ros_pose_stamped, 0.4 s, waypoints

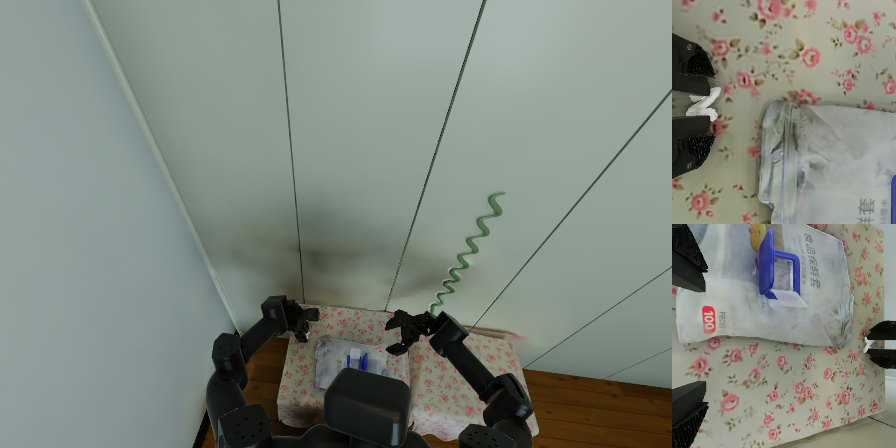R 474 -142 94, 2 61 -79, 100 -3 0, 77. L 503 206 18, -1 -31 -95, -100 4 0, 18. Camera -48 78 1306, 70 2 -71, 6 -100 3
right_pose: {position: {x: 0.4738, y: -0.1421, z: 0.0944}, orientation: {x: -0.679, y: -0.659, z: -0.232, w: 0.226}}
right_gripper: {position: 0.0774}
left_pose: {position: {x: 0.5031, y: 0.2062, z: 0.0185}, orientation: {x: 0.685, y: -0.712, z: 0.109, w: 0.111}}
left_gripper: {position: 0.0182}

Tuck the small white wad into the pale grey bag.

right_pose: {position: {x: 0.4736, y: -0.1423, z: 0.0942}, orientation: {x: -0.678, y: -0.660, z: -0.231, w: 0.226}}
right_gripper: {position: 0.0770}
left_pose: {position: {x: 0.5002, y: 0.2040, z: 0.0325}, orientation: {x: 0.687, y: -0.710, z: 0.108, w: 0.110}}
left_gripper: {position: 0.0000}
